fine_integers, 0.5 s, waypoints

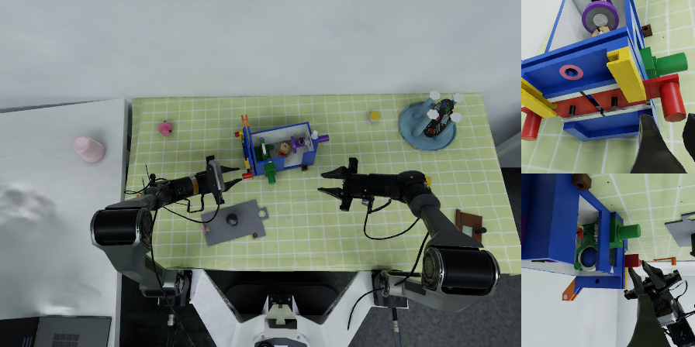R 262 -128 149, 23 83 -51, -97 24 -3, 33. L 312 125 86, 36 -80 -48, -91 -19 -37, 26. Camera -4 -1 999, 33 5 -94, 0 -100 -6
26236,-12782,14859,-13673,17209,7416,3285,31206,12527,8551,17137,-17335,13521,2582

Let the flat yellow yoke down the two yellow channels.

26222,-12753,14856,-13678,17186,7411,3307,29870,13740,9602,16935,-17283,13470,2499
